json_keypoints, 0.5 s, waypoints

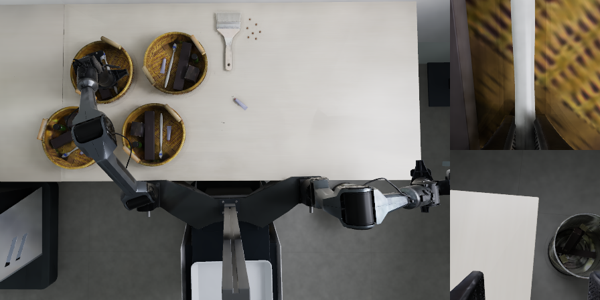R 19 -646 149, 5 -51 -86, -100 -6 -2, 56. L 426 438 20, 2 1 -100, 32 -95 0, 10. Camera 110 2 1146, 4 1 -100, -3 -100 -1
{"right": {"points": [13.7, -584.8, 252.3, 57.4, -643.6, 150.0, -18.4, -648.0, 148.3]}, "left": {"points": [423.8, 436.8, 140.2, 431.1, 424.0, 20.2, 421.6, 452.0, 20.3]}}

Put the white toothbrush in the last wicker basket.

{"right": {"points": [19.8, -573.1, 266.6, 64.8, -626.1, 161.6, -11.3, -632.0, 159.7]}, "left": {"points": [423.4, 436.5, 139.8, 429.1, 428.3, 19.8, 422.7, 447.2, 19.9]}}
